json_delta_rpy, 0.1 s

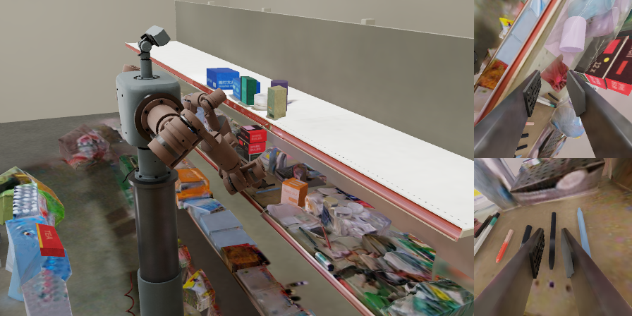R 499 103 24, 75 25 -62, 9 -96 -27, 21. L 428 348 95, 44 37 -82, 63 52 57, 35. Camera -335 -1656 852, 35 87 -34, 93 -37 0

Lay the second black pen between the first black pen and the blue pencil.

{"right": {"position": {"x": -0.1, "y": -0.2, "z": 3.3}, "grip": 0.27}, "left": {"grip": 0.43}}
